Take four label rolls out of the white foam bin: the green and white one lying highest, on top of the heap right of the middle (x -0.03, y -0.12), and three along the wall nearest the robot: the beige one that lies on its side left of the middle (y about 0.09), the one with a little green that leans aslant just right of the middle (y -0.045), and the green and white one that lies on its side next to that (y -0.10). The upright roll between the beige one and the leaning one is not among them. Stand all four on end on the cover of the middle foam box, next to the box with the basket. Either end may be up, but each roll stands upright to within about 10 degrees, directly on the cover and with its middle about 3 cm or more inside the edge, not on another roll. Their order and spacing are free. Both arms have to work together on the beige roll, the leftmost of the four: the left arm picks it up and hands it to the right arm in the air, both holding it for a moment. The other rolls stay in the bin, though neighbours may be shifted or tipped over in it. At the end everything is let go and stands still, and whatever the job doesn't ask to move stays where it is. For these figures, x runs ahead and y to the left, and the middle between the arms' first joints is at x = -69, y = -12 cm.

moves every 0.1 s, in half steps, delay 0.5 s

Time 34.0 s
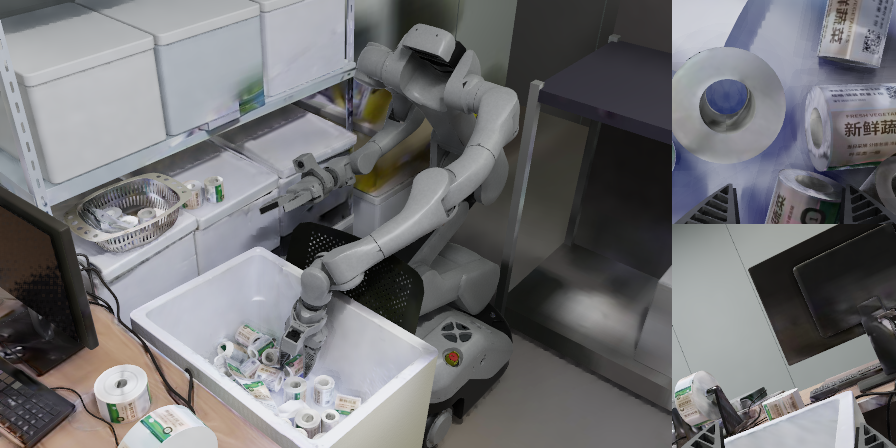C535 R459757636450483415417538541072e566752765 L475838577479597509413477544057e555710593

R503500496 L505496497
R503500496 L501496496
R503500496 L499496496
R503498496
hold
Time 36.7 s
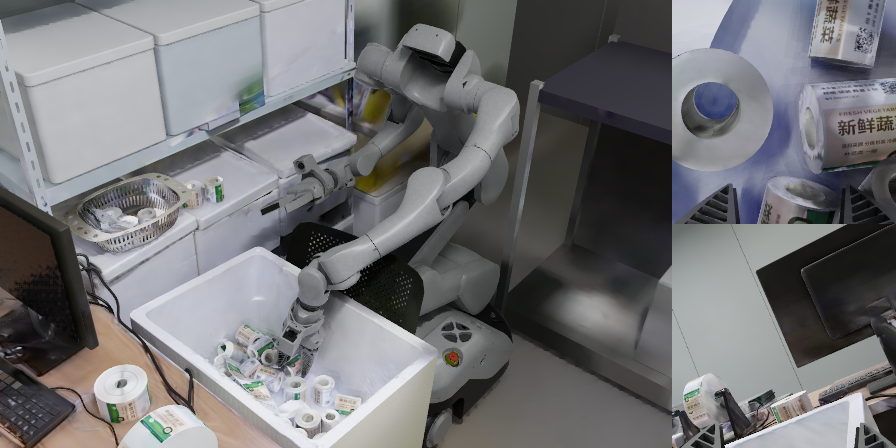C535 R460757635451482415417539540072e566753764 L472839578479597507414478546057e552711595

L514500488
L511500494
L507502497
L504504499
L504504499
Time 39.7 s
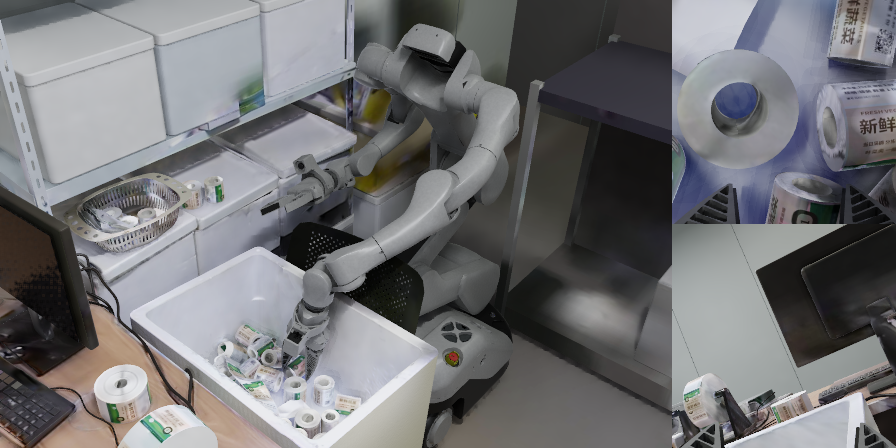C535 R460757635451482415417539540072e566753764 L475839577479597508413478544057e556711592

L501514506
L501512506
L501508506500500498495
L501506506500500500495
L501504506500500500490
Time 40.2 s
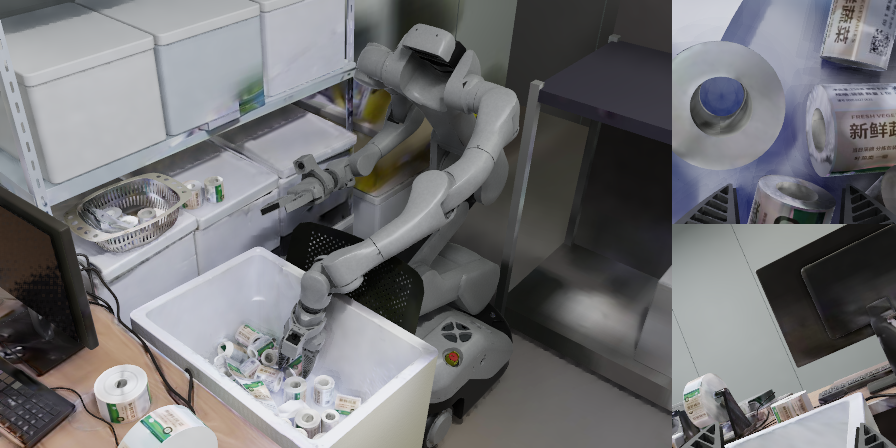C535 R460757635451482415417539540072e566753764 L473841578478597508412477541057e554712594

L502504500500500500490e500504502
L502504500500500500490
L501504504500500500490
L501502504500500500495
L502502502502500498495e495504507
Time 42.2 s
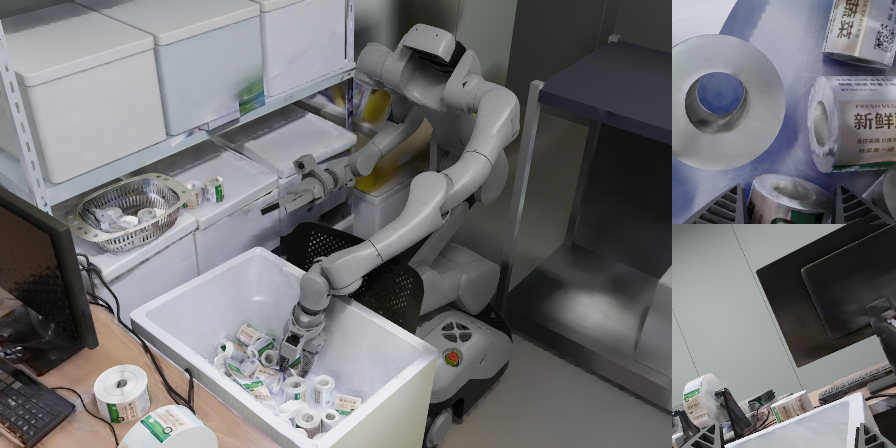C535 R460757635451482415417539540072e566753764 L472842578478597508411477540047e554714595

L500490498
L501482496
L495458493500500502500
L494438489500502502500
L486424484497508506500
L478418482497516508500
L468418487494526511500e490450496
L460422486492532513500
L455430489490536515500
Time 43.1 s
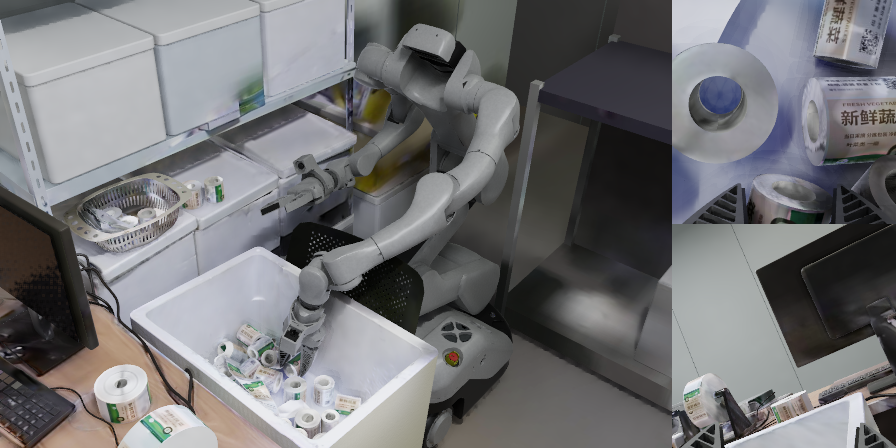C535 R460757635451482415417539540072e566753764 L472835577479597507412478543047e557711591

L454436497489536517500
L459442506491538517500
L462444510491538517500
L463442516493536519500
L466442523493538519500
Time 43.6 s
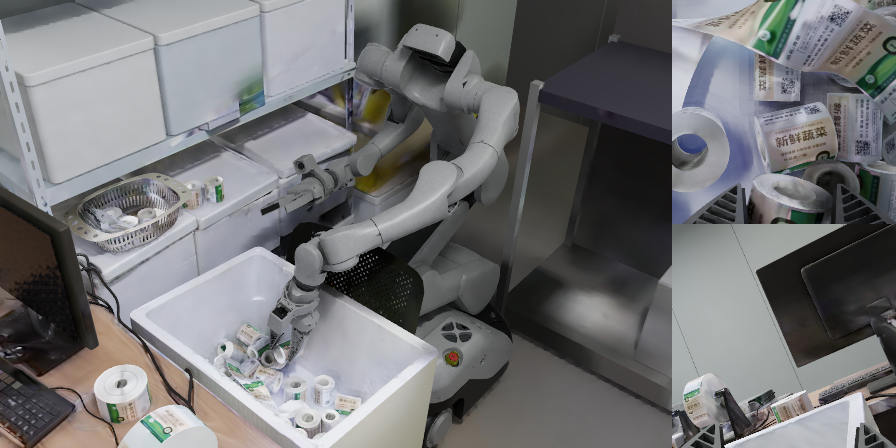C535 R460757635451482415417539540072e566753764 L465817574471595507428473563047e557701589

L474442524493536521500
L473438530495536521500
L481436531496534524500
L482432538496534524500
L487432543496534524500
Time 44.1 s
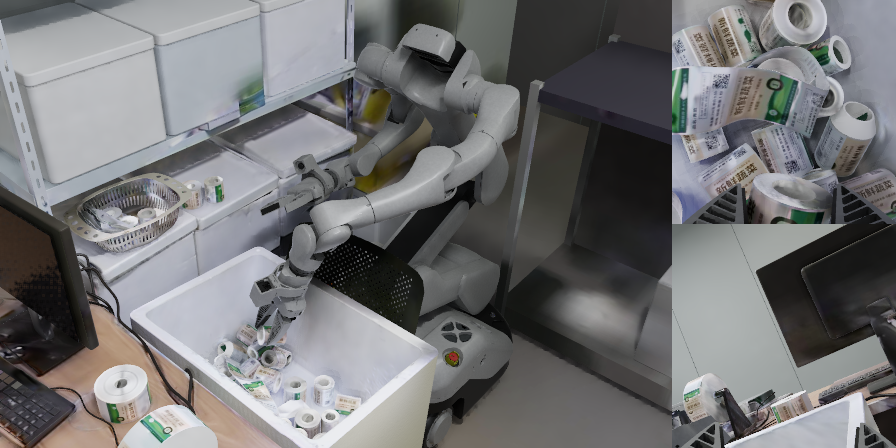C535 R460757635451482415417539540072e566753764 L457804576460591512458470586047e557691588

L488430549498534524500
R500500500500500498500 L494428554500534526500
R502498500503500494500 L495428556500534526500e548496479
R506496501506498489500 L497428560498534524500e543500482
R510496502506498485500 L500432567500534524500
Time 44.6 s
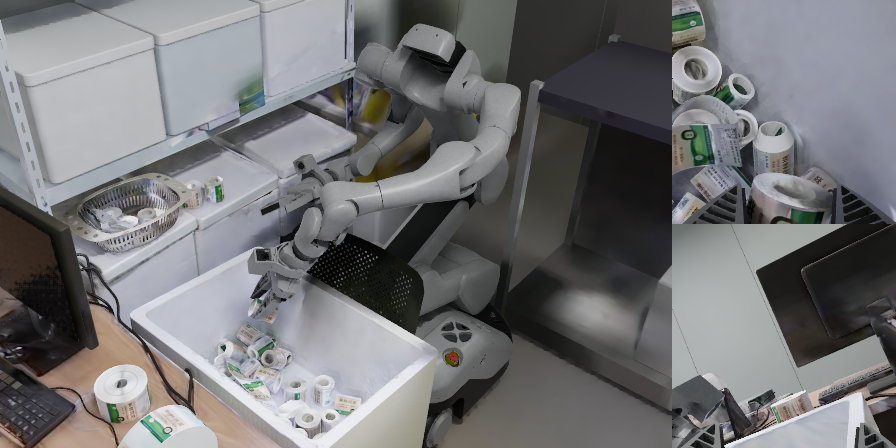C535 R460757635451482415417539540072e566753765 L453789586448582523494469595047e567685583

R510498502508498485500 L503436569500534524500
R510498504509498483500 L502432567500534524500
R510496504509498483500 L501430569498534524500
R510496504508498485500 L501432569498534526500
R508498503506498489500 L502438565496532524500
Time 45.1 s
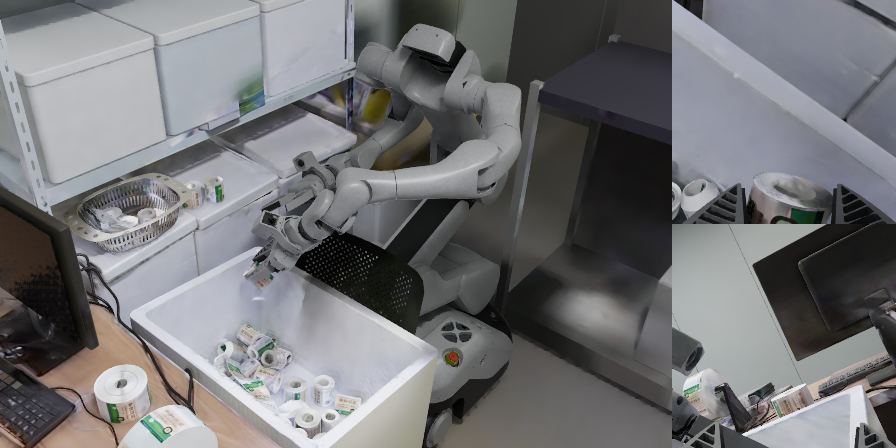C535 R461756635451487414419543540072e566751767 L453771600442571540530473591047e577682578

R506500503505498493500 L501444557497528520500
R502502502 L501454547496524515500
L500466540496520514500
R499504504 L497474530498514510500e498508500
R499502504 L499482522499510508500e498510500
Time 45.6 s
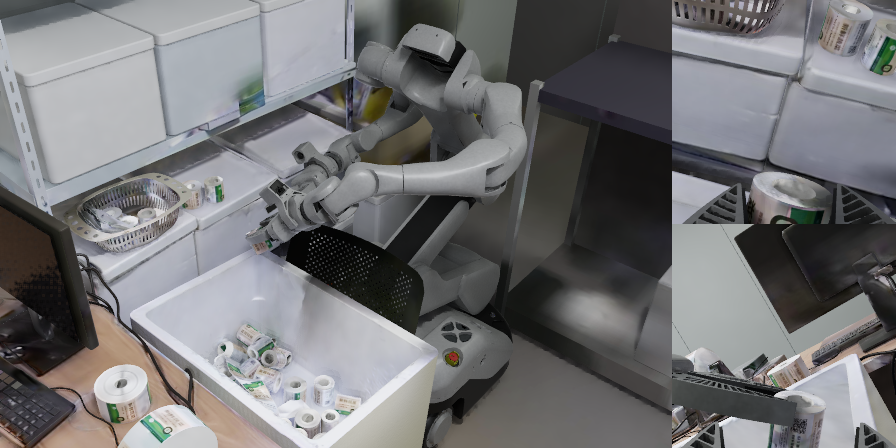C535 R463754635451499413424550542072e568748770 L454758615443561555558482580047e581681577

L502498514
L501500508
R498502502 L501500506
R498502502 L501500506
L501500504
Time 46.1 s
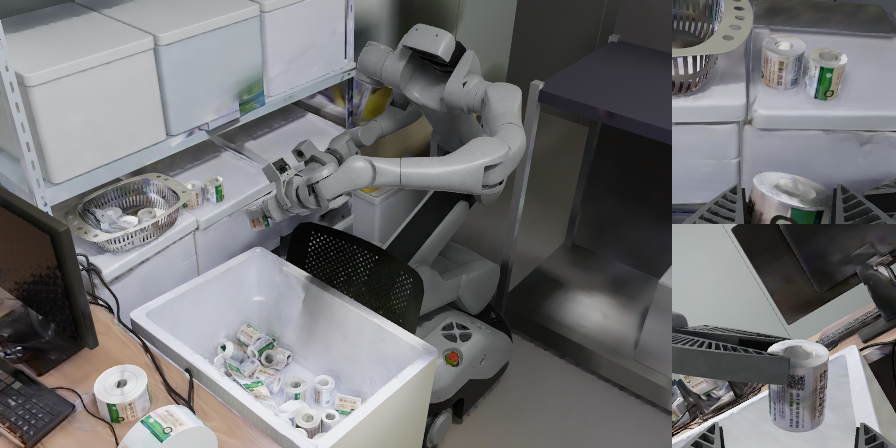C535 R463754635452501412425551542072e567748771 L454749624446556563572493569047e580680577

L501500504
L499500504
L499502504
L499502504
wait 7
R497502495498500500500
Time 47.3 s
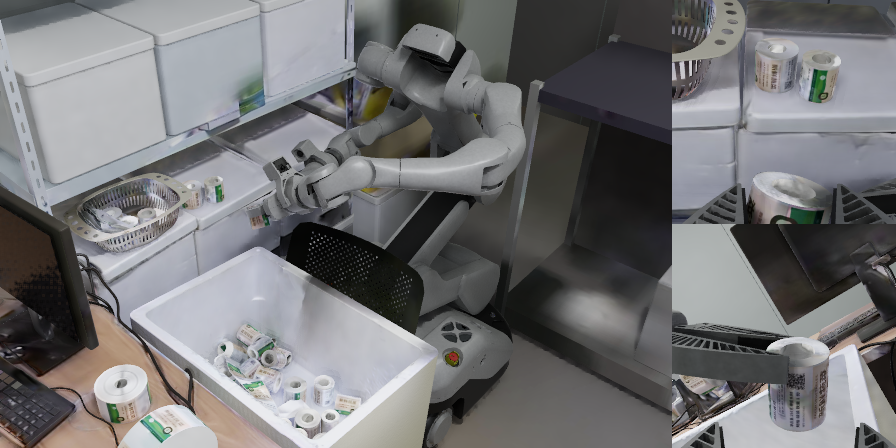C535 R463755635452502412425551542072e567748771 L454749625447556564573493568047e580681577

R491502491498502502500
R481498477495504503500
R475494466493504505500
R465490452491504505500
R458490443493504505500
R462488445495504505500
R469490451495502503500
R479492464
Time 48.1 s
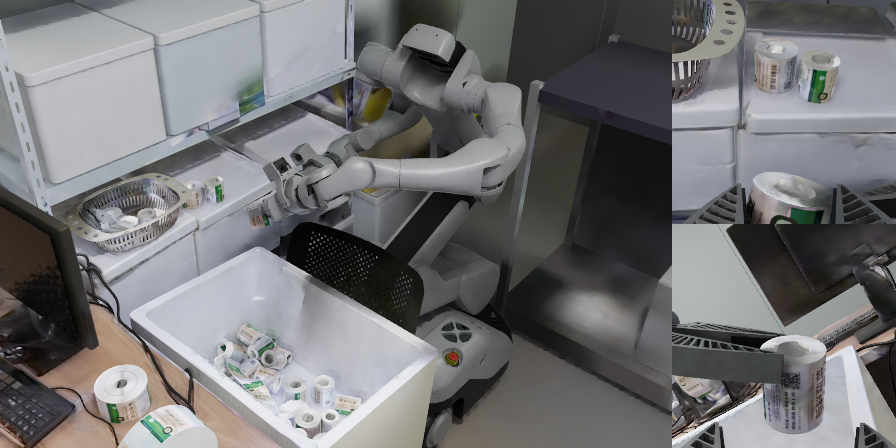C535 R461756632451500413425551542072e566751767 L454749625447556564573493568047e580681577

R488494474
R496496485500500502495
R501498494500500502495
R503498496500500502490
R503496496500500502490
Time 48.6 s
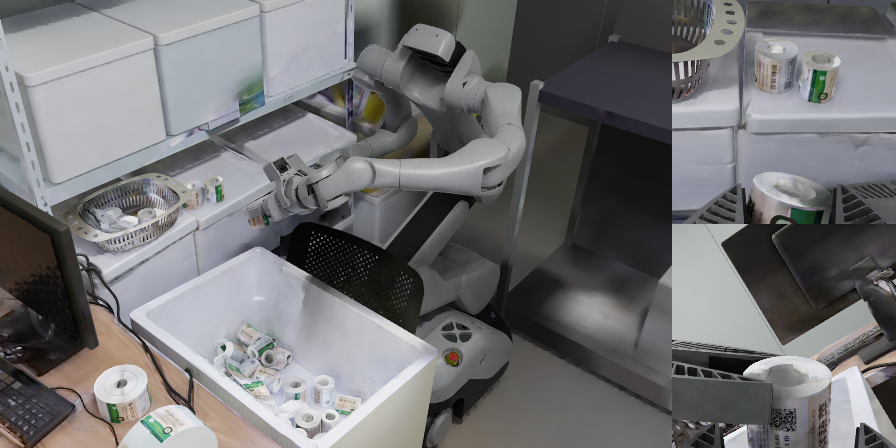C535 R452755621448495415425551542072e559761756 L454749625447556564573493568047e580681577

R502496498500500500490
R502496498500500500490
R503496496500500502490
R503498496500500502490
R502498498500500500495
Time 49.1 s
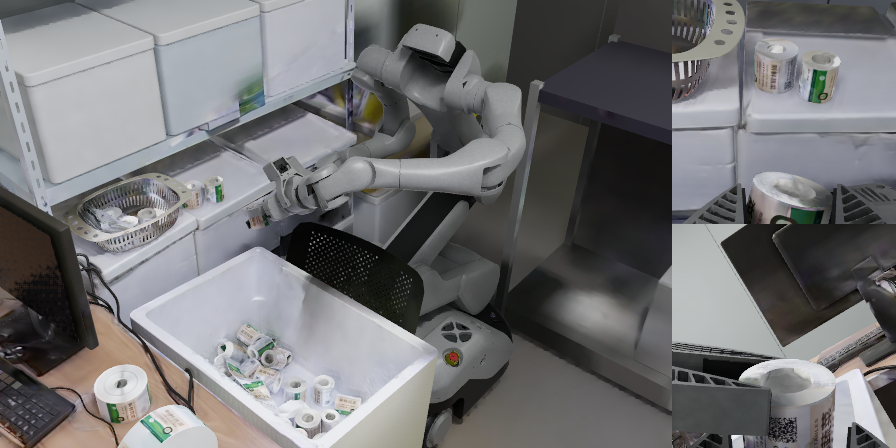C535 R451755618448495415425551543060e558763753 L454749625447556564573493568047e580681577

R502496498500498500490
R503496496498498500495
R503496496498500502495
R502496498500500502495
R502496498500500502505
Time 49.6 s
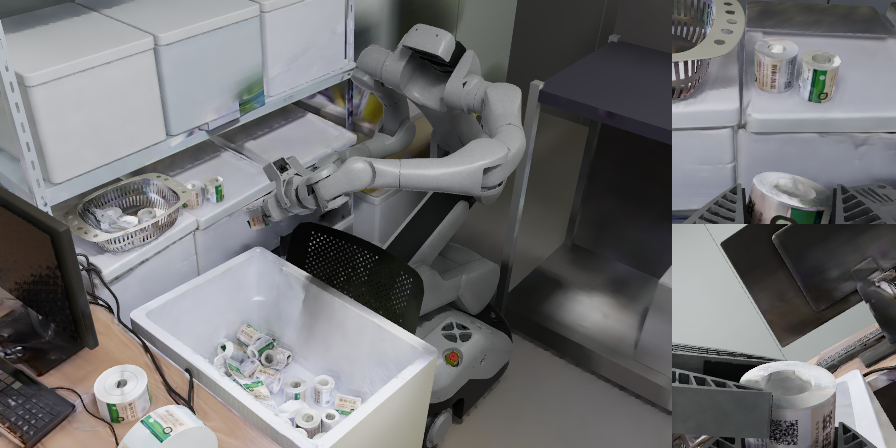C535 R451755619448495415425551543049e558763753 L454749625447556564573493568047e580681577

R502496498
R502496498
R502496498
R502496498
R502496498
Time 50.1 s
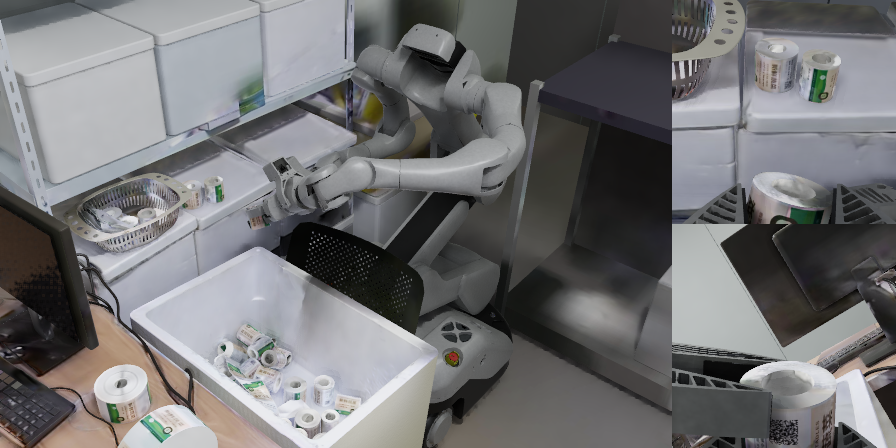C535 R451755618448495415425551543049e558763753 L454749625447556564573493568047e580681577

R502496498
R502498498 L500498500500500500514
R502498498 L500498500500500500513
L500500500500500500508
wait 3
L507494493
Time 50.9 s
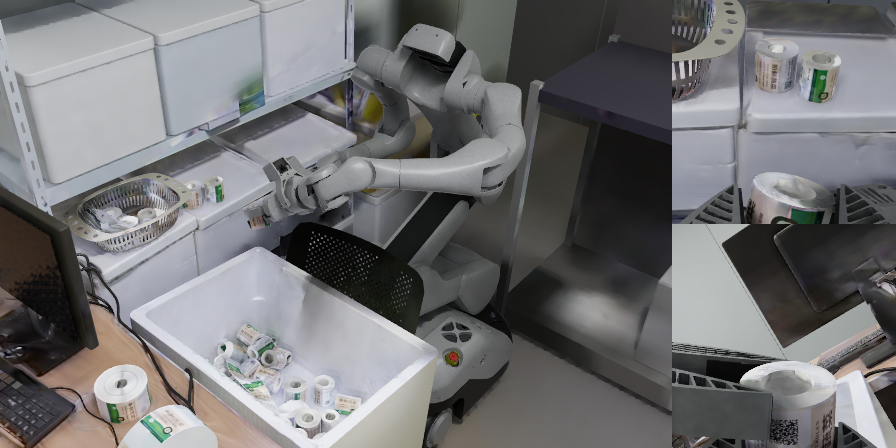C535 R451755618448494415425550543049e558763753 L454749625447556564573493568054e580681577

L512488486500498498500
L521486471501494496500
L529484460501490494500
R494500509 L532494448502482488500
R489502519 L534502440502476484500
R480506539504504499500 L536516437503470480517
R476506553506508501500 L537526435503464478517e544502493
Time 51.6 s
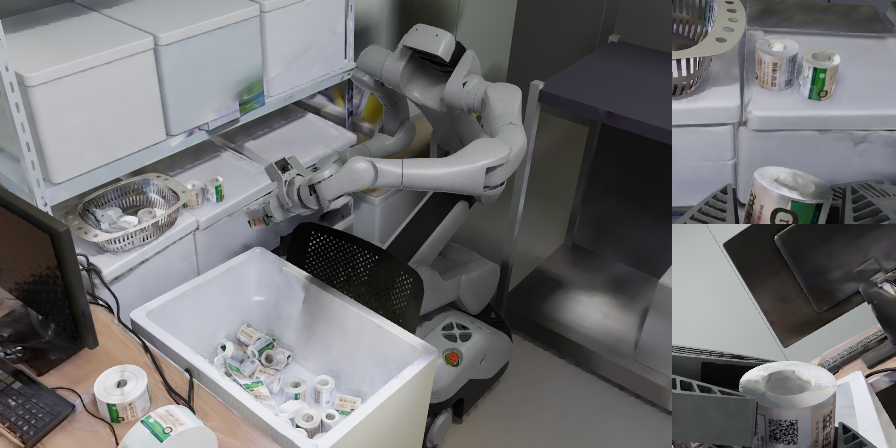C535 R451755618448494415425550542049e558763753 L456748622446556563572492569058e583680577

R476514565514514500500 L536532439502464476509e537508494
R474514575518520501500 L537544445504464474500
R476516587526526504500 L534550449506464475500
R474520599530530503500 L530548448504466476500
R477518606530528501500 L529548446504466476500
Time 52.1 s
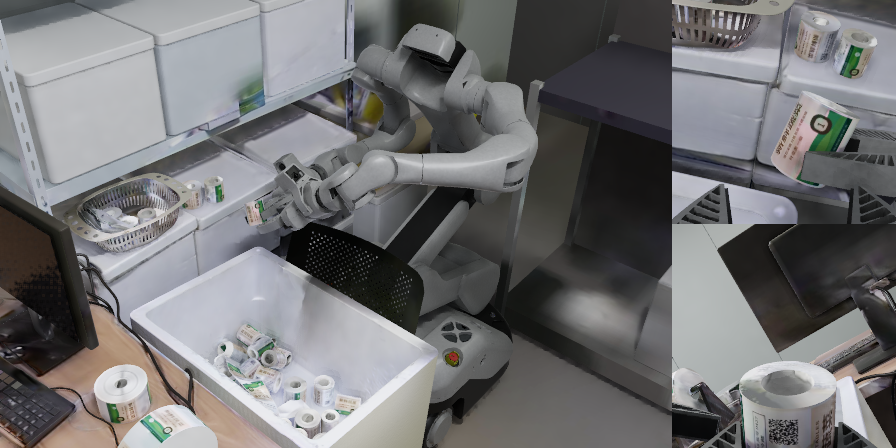C535 R448755624446495416425549545049e559761756 L464749609442563552553482583073e591678575

R477518610531526499500 L529548446504466476500
R474522613533528499500 L529552446504464474500
R473522617533528499500 L527552445504464474500
R474526615531526499500 L525556443504466476500
R470528615528524500500 L525560441504466476500
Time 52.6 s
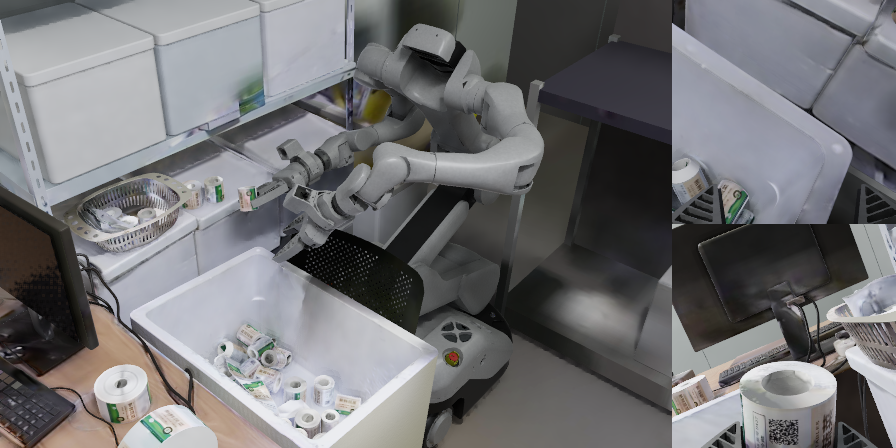C535 R441757645430508429436536568049e566754763 L471759597442572537523471593073e596679575

R468532600524522500500 L526562439504466476500e467492505
R470536588522520499500 L526562439502468476500e462490508
R471536568518514499500 L517550432499466480500
R474540553514510498500 L518554434501466480500
R479534531506506499500 L526562439501466478500
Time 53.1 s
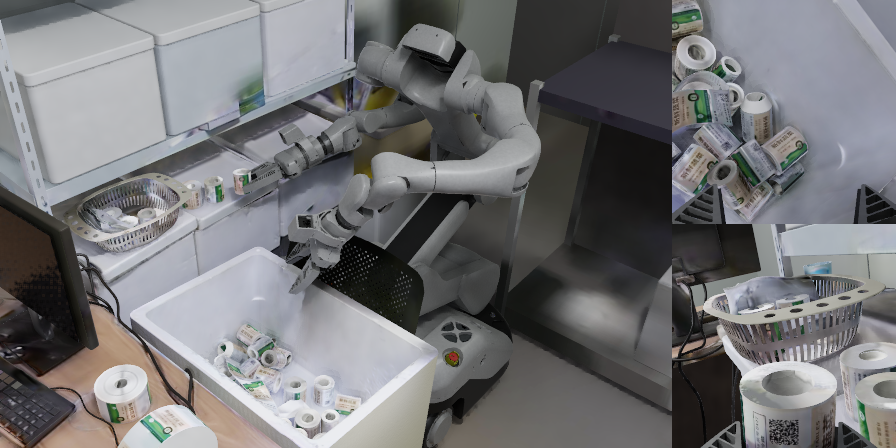C535 R432762676414524455456513589049e573745768 L477773582450584521482466592073e592680575

R485526518 L527566444501464478500
R491512509 L532568450499464478500
R495506503 L535568455499464478500
R496502501 L538566461499464480500
L540566464497464479500
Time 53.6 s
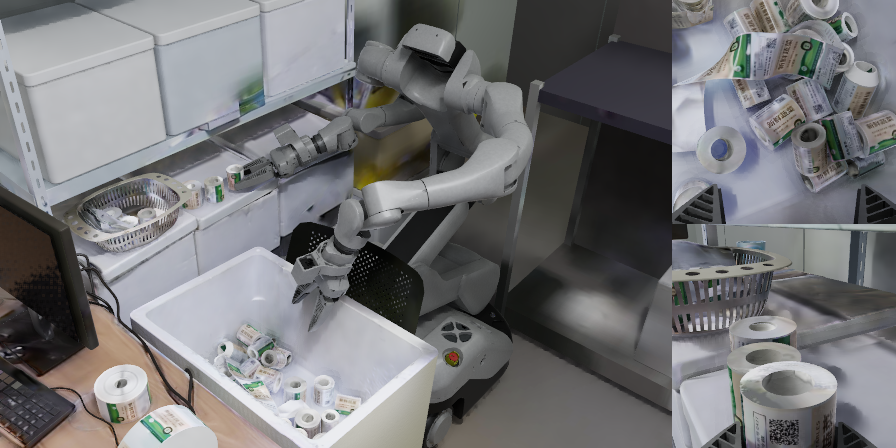C535 R426770691410530468466501594049e574744767 L483788568463592511452471583073e584681576

R498500502500500500520e491502509 L543564470497464479500
R500500502500500500520e490502511 L545562473499464480500
R500500502502500500513 L544558479499468482500
R499502504 L539552482499470482500
R499504504 L532542489498476486500
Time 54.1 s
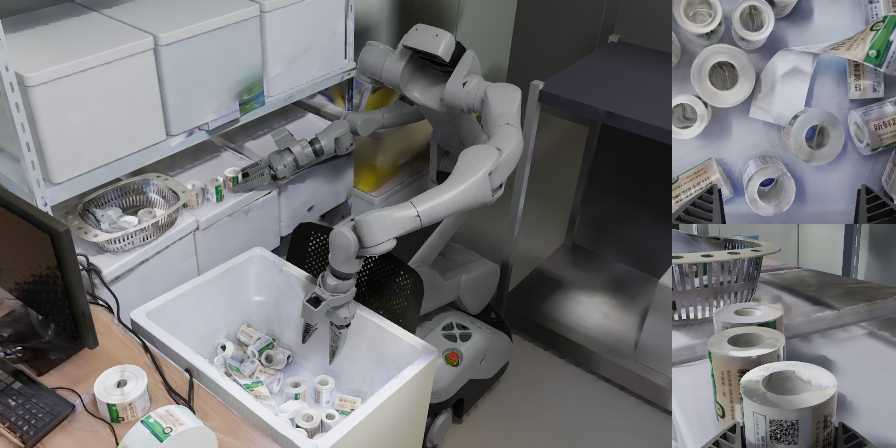C535 R425772693410530469467500594049e574745767 L493806556482598500421485560073e574687579

R499504504 L528534492498480488500
R499504504 L519522497499486492500
R499504504 L510516498501492496500
R499504504 L506508499
L504504501
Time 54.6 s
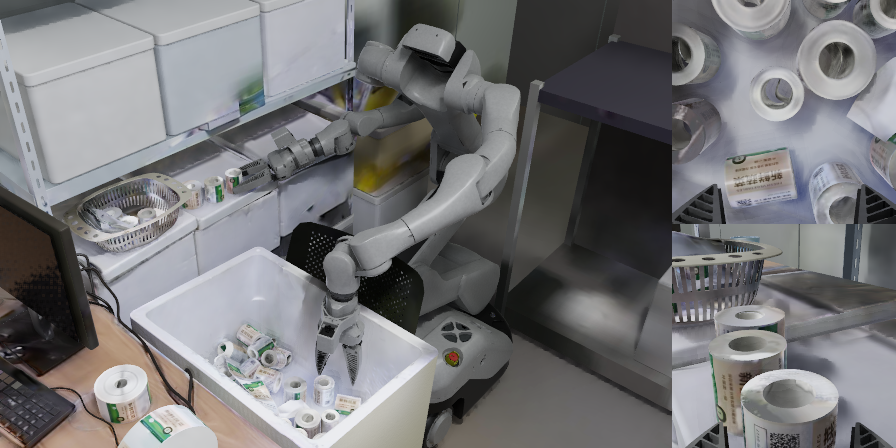C535 R425772693410529468467500594067e573745768 L501819550497600496407499538073e569693581

hold
hold
hold
hold
R510496502 L504504501
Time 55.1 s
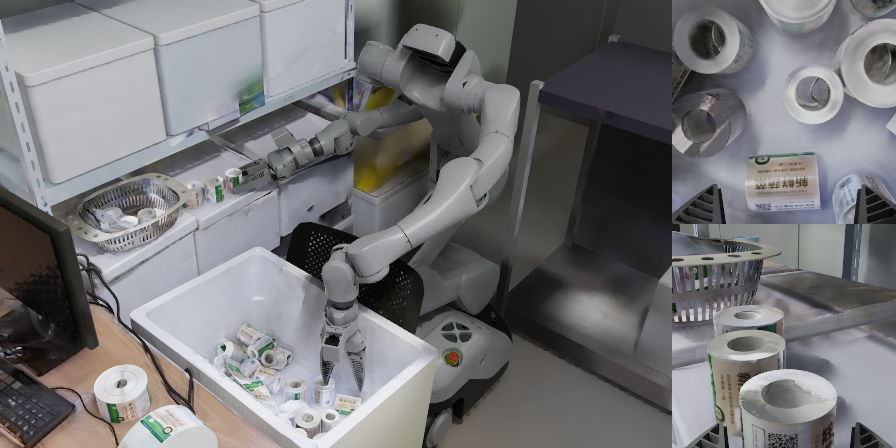C535 R424772693410530468467500594067e573744768 L505823549502600495405503530073e567696582

R517492505498498500500 L502506498
R538482500496494499500 L502514498500498502500
R557476499494492501500 L502520500
R572470477488490502500 L507530497500496502500
R581468458483488503500 L505536495
R578466431477484504500 L507540493
R571468412475480504500 L505542497498498500500
R559466396473474504500 L504542501
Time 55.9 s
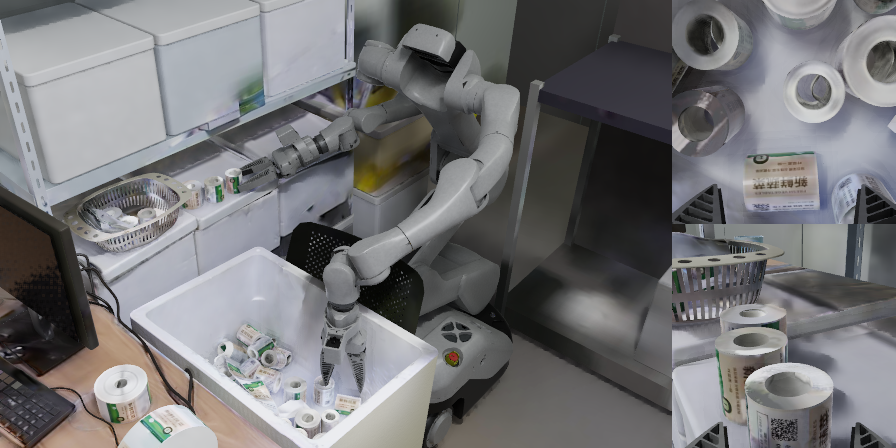C535 R431770693411529465464502593067e577737772 L505825550501600496404502528073e567698582

R550464386471472506500 L504538499
R543464381471470506500 L502532498e493530509
R539464381472468508500 L502528500e494528509
R532464390474468508500 L509530506
R528466399477468506500 L506522503
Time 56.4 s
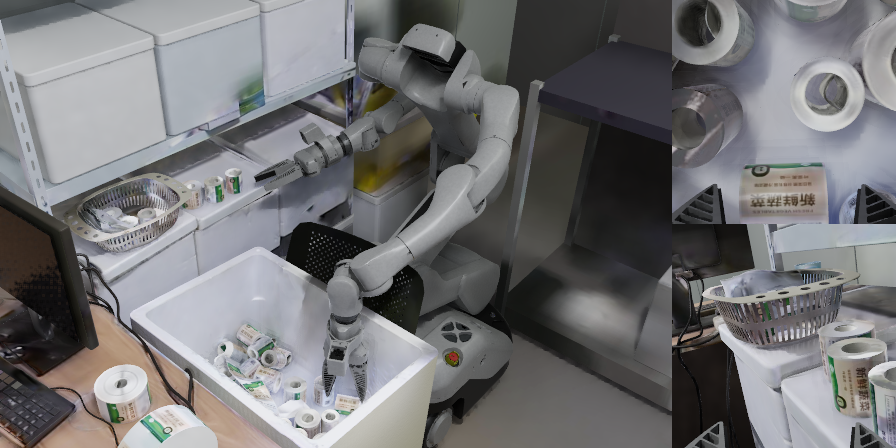C535 R448763677416520449452517586067e580725778 L505834549500600496403501526073e565702584

R519470420481474507500 L500514502
R515474433485480506500 L500512500
R507478455489486504500 L500508500
R505484470493492503500 L502506500
R502492484 L502504498500502500495
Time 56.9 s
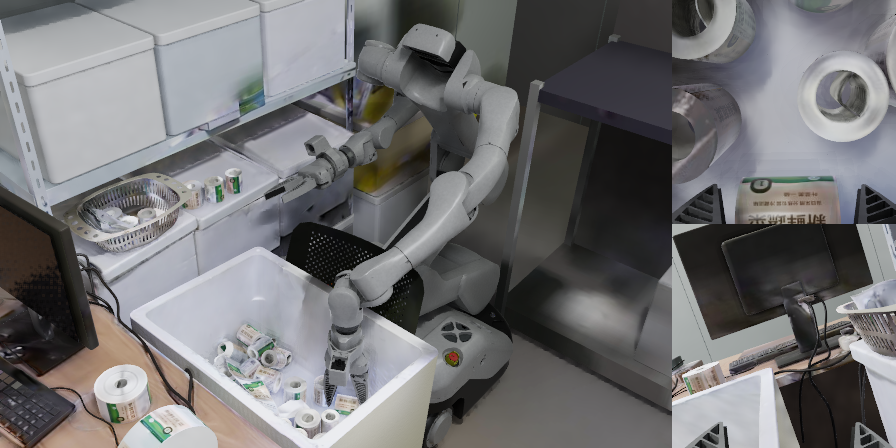C535 R460756646436502423428533561067e571739777 L506841549501600496403502525073e563708586

R503496492 L503502496500502500495
R505496495 L502502498500502500490
R505496495 L502502498500500500490
R505496497 L502500498500500500490
R505496497 L502500498498502500490
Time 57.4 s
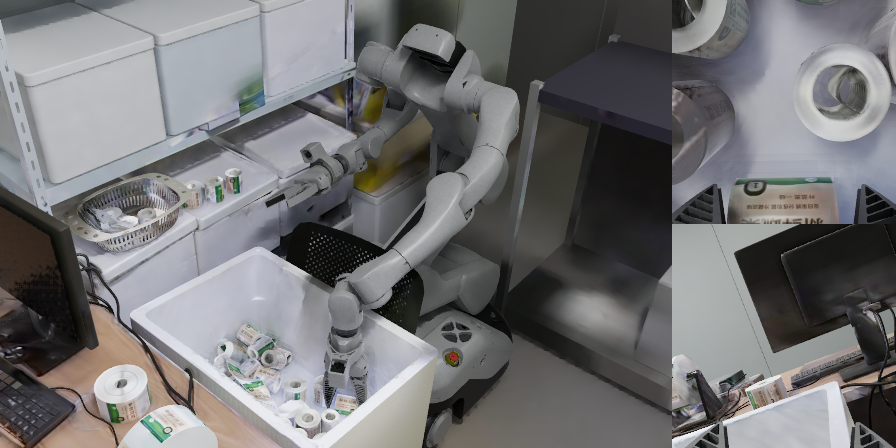C535 R462753636444494418422535551067e564747775 L506843549500600496403501525072e561710588

R505496497 L500500498498502500495
R505496497 L500500498500500500495
R505496497 L500500498500500500495
R503496496 L500500500500502500505
R500496498
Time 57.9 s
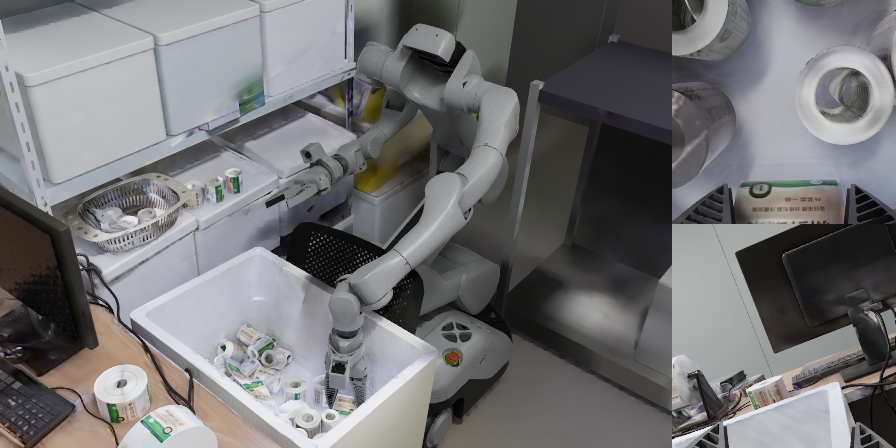C535 R462753636444494417421536551067e564748775 L506843549500600496403501525062e560710588

hold
hold
hold
hold
hold
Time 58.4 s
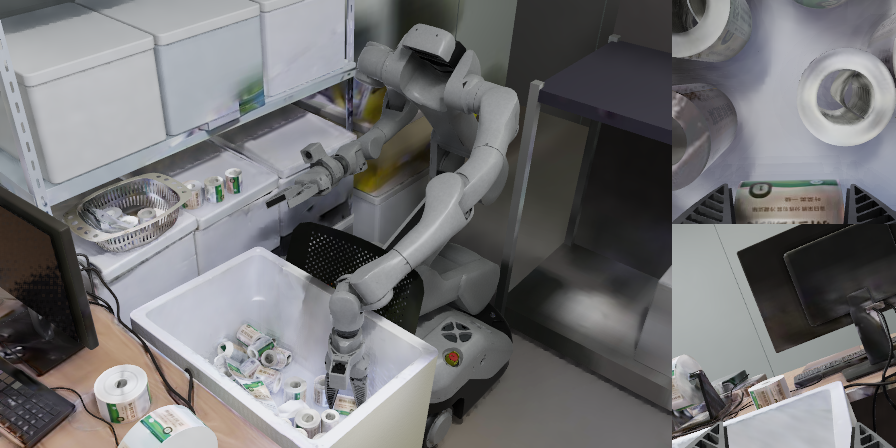C535 R462753636444494417421536550067e564748775 L506843549500600496403501525062e561710588

hold
L500492498
L498482498
L493456495
L487436494
L471418493503502509500
L460408496504504513500
L445410503505510521500e541460474
L432418510506516527500e538468480
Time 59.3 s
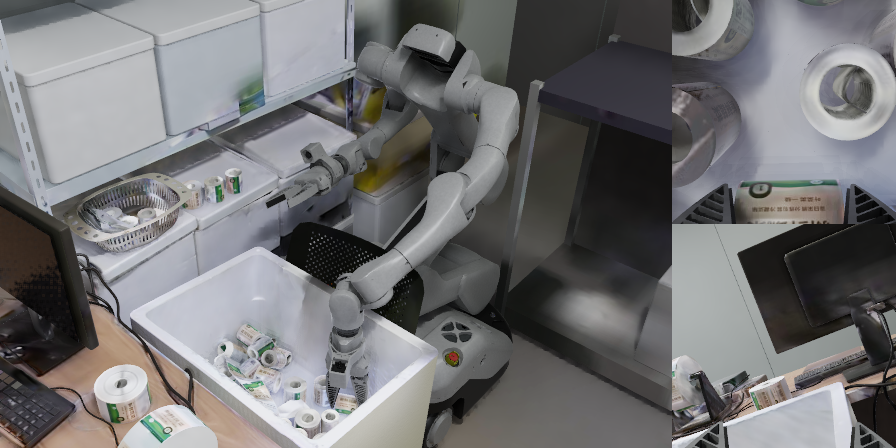C535 R462753635444494417421536550067e564748774 L507840549501600496404502527062e563707586

L431432515507520531500
L426440523509520534500
L426440533511520534500
L429438539511522534500
L434436546511522534500
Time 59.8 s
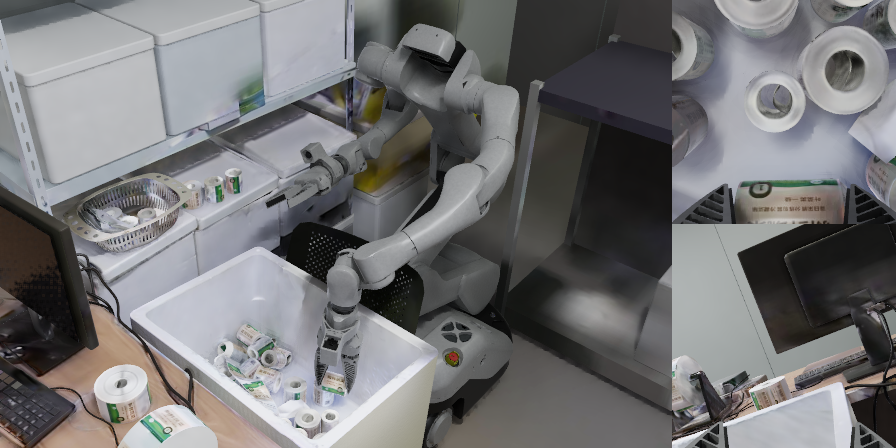C535 R462753635444494417421536550067e564748774 L496820550487599500407488533062e571699580

L437432555513522532500
L443428566513522530500
L448424573511520530500e530506491
L453420580511520530500e538508488
L466432588512520526500
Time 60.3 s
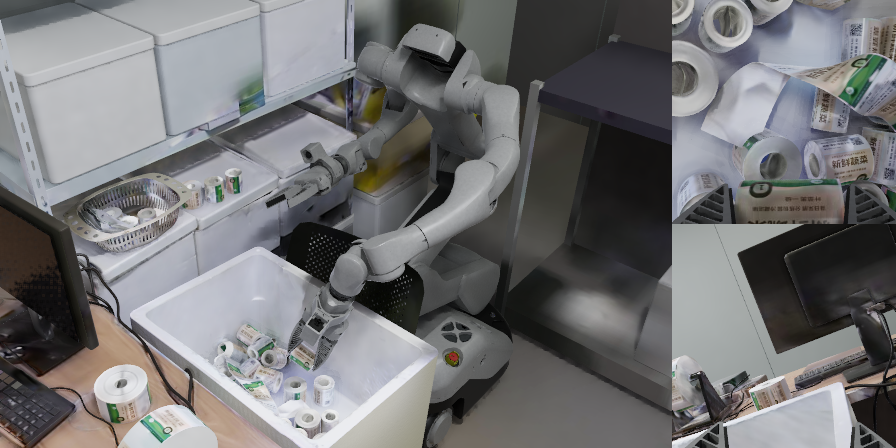C535 R462753635444494417421536550067e564748774 L478806560459590514423458548062e576696578

L468430588512518524500
L468422588512518524500
L472424589511518522500
L474424591511518522500
L474424591511518522500
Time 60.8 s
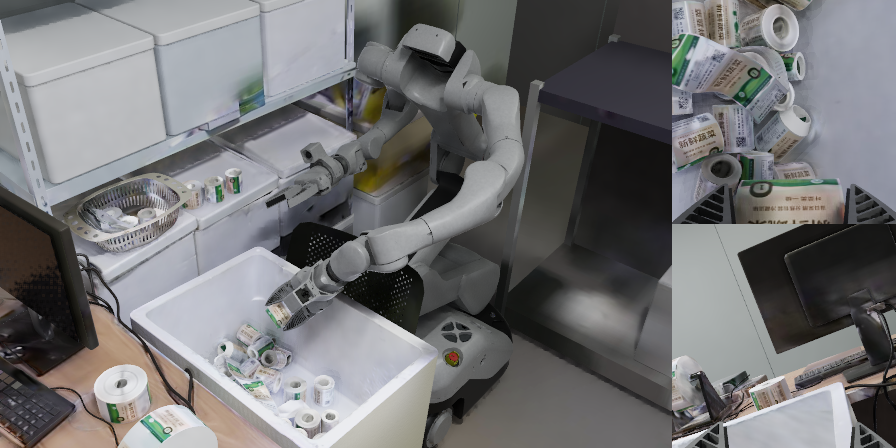C535 R462753635444494417421536550067e564748774 L465788577442576531445436554062e581695576

L476424589511516520500
L479430584509516518500
L480434578509514518500
L484448564508512513500
L486460552507508509500
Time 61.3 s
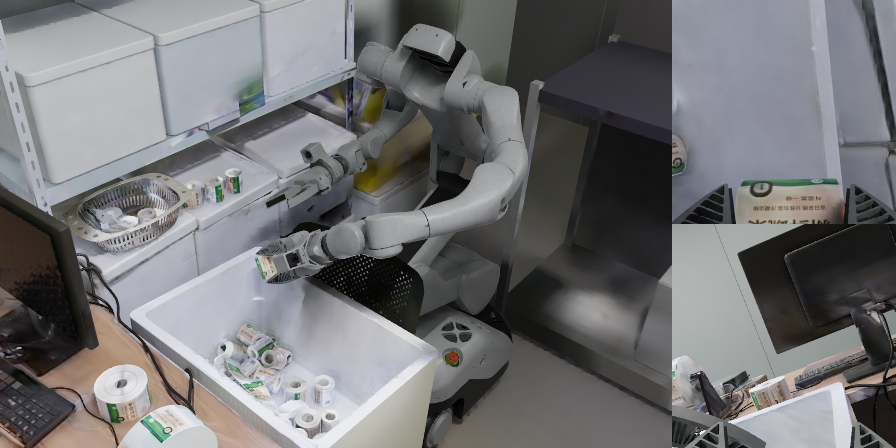C535 R462753635444494417421536550067e564748774 L458768599435559548469422554062e585696575

L488470535505506507500
L492476525505504507500
L496488512
L497494504
L496494499
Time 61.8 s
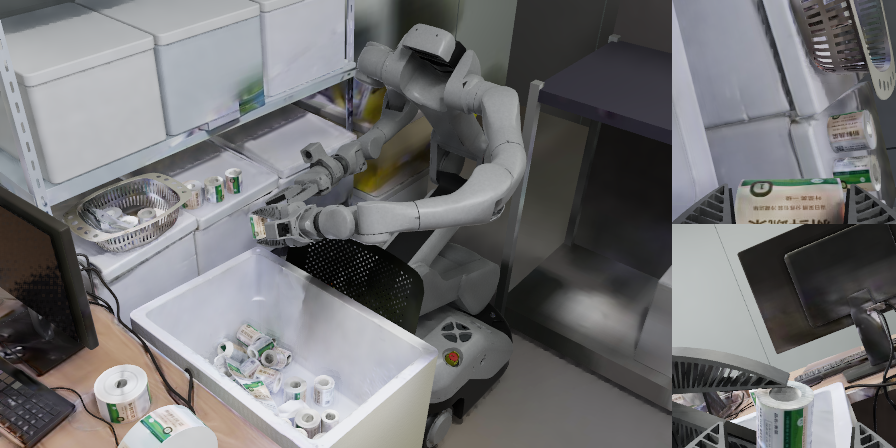C535 R462753635444494417421536550067e564748774 L454753619435545560487414550062e584697576

L496494499
L496494499
L496494499
L496494497
L496494497
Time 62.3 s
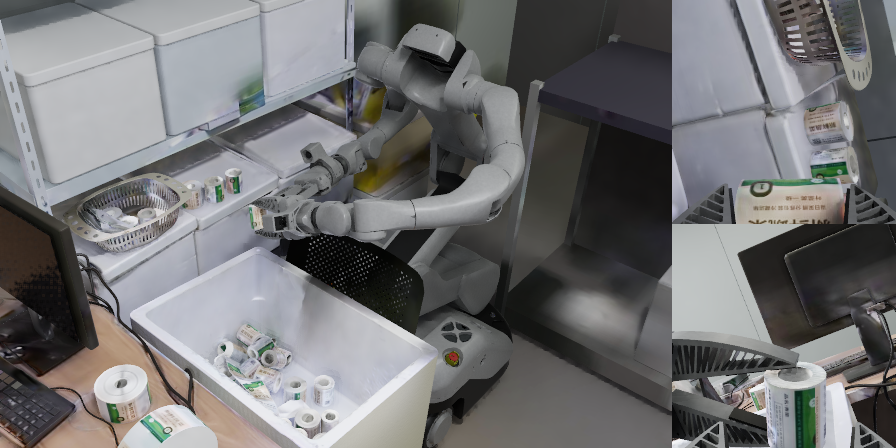C535 R462753635444494417421536550067e563749774 L453750622435542563490413548062e583698576

L498494498
L498494500
L498494500
L496494499
L496494499
L496494499
L496494497
L496494497
L498494500
L498494500
L496494499
L496494497
L496494497
L496494497
L496494499
L496494499
L498494500
L498494500
R495500493502498500500 L498496500
R488500486 L498494500
R472500471506498501500 L498494500
R458500457508496501500 L498494500
R453494448506496503500 L496494499
R454492444504498503500 L496494499
R464496458 L498496500
R474496474 L498496500
R485500490502502500495 L498496500
R492502499502502500495 L498496500
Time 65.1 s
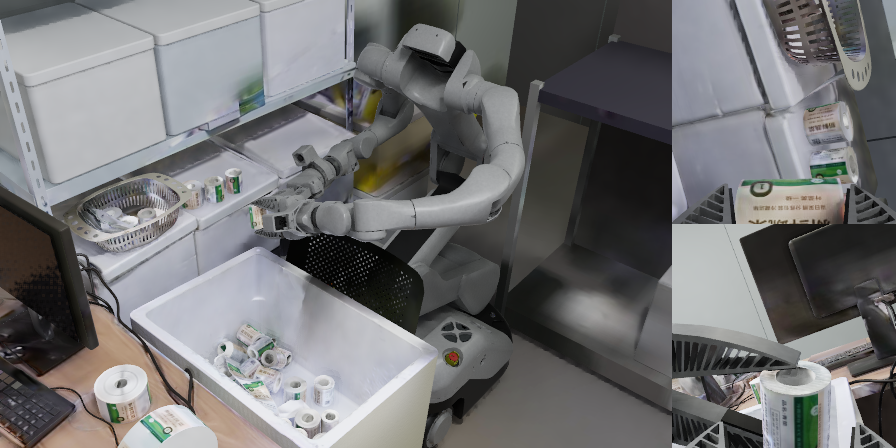C535 R456752627447497415419533549067e557756769 L453750622435542563490413549062e583698576

R498504502500500500490 L498496500
R498504500500500500490 L498496500
R498502502500500500490 L498496500
R498500502500500500490 L498496500
R500500500500500500490
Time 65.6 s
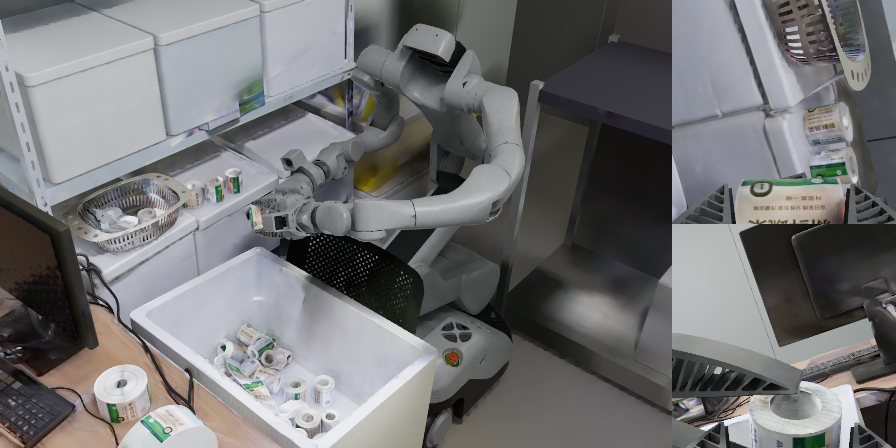C535 R451752621447497415419532549064e550763762 L453750622435542563490413549062e583698576

R502500500500500500490
R502500500500500500495
R502500498500500500495
R502500498500500500495
R502500500500500500505
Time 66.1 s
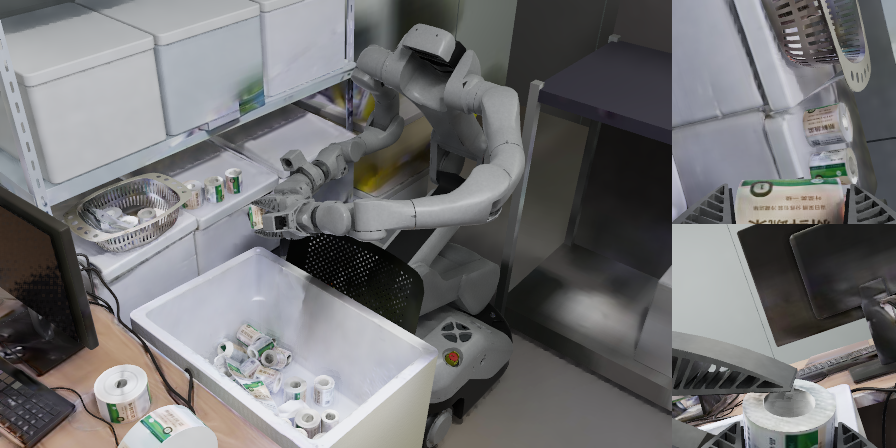C535 R451752621447498415419532550048e550763761 L453750622434542563490413549062e583698576

hold
hold
L498498500500500500514
L498498500500500500513
L500498500500500500508
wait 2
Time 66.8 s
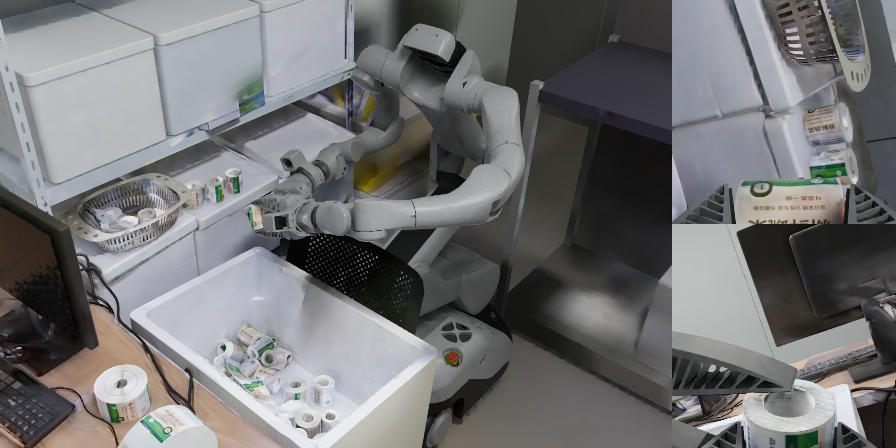C535 R451752621447498415419532550048e550763761 L453750622434542563490413549062e583698576

hold
L507496493
L512492488
L526482478
L536474467
R494502509 L539466456
R489502519 L540462450
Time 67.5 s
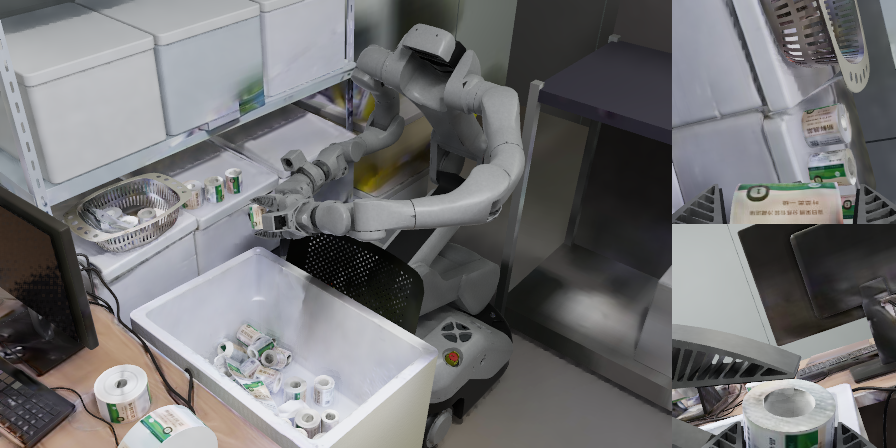C535 R451752621447498415419532549048e550763762 L453750621434542562490413548072e584697576

R482506540502504498500 L536460451
R481506556504506499500 L531462456e508458499
R484510576506510499500 L521474467e502460500
R486512591508514499500 L515480472
R487514607514520498500 L508492487
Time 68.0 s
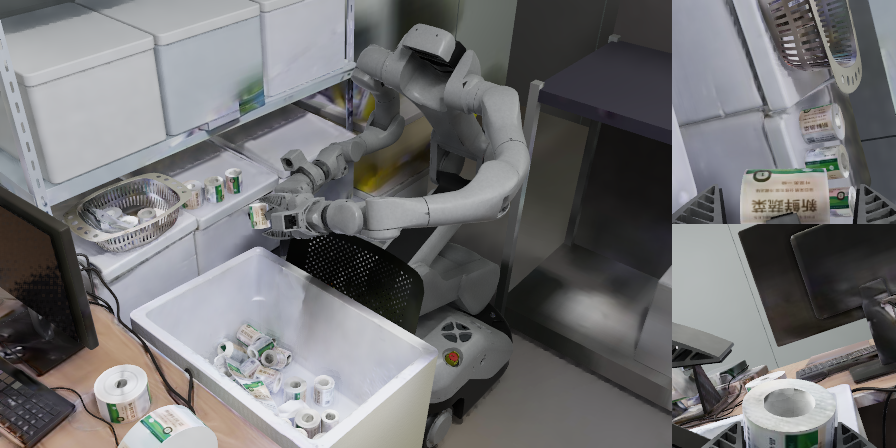C535 R450752622447497415419532550048e551762763 L460744614434542563490413548072e587694575

R487516619519526497500 L507506495
R491516624521528497500 L505508497
R492518628521528497500 L504508499e495480503
R490518628523528496500 L504508499e495476503
R490520630523528496500 L499496494
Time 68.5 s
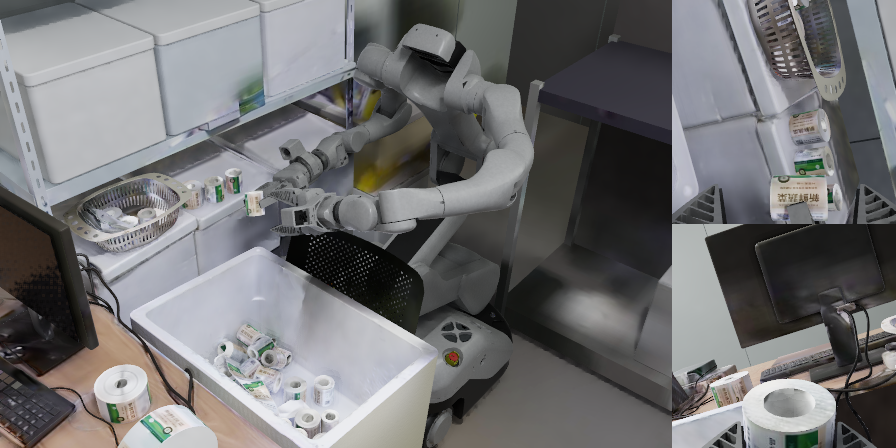C535 R446753640440502420424529558048e558754771 L465736606434541563491413548072e590686575

R488524626523526496500
R486526625523526496500 L504508499
R484530613521522495500 L504508499
R482532600519520497500 L502508498e493480503
R480536578514516498500 L502508498e491476505
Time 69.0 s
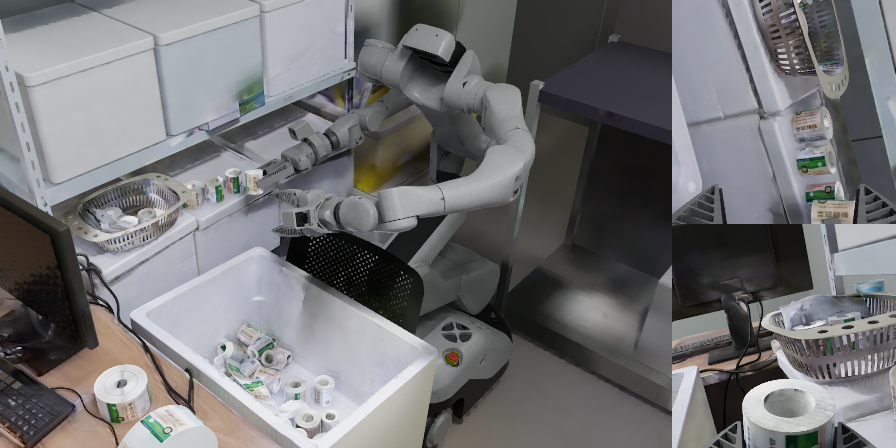C535 R442756674421517441443516581048e574730781 L465736606434541563491413548072e589684575

R478538561510512498500 L499492496
R480534537506508499500 L499496496
R485530518 L502504498
R489518508 L502506498
R493510503e489508508 L502508498
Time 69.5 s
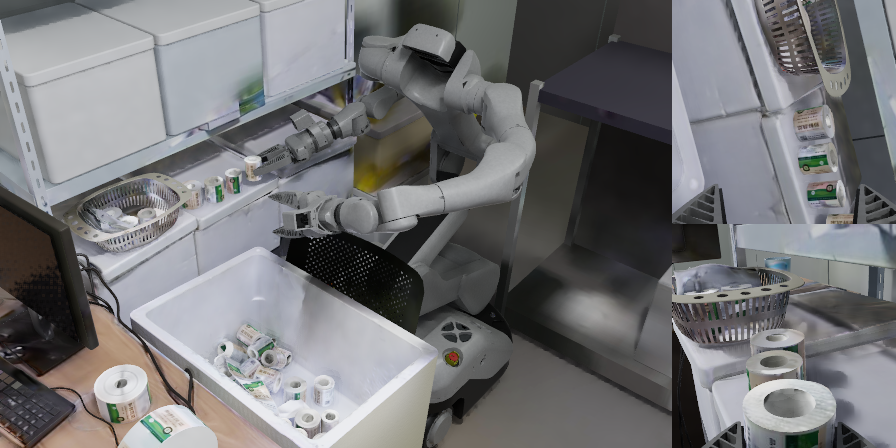C535 R439763698413527459458504591048e582716782 L466737606435542563490412547072e589682575

R496506501e491504509 L502508498e493486503
L502506498e493486503
R498500502500502500521 L500496498
R498500502500502500521
R498500500500500500513
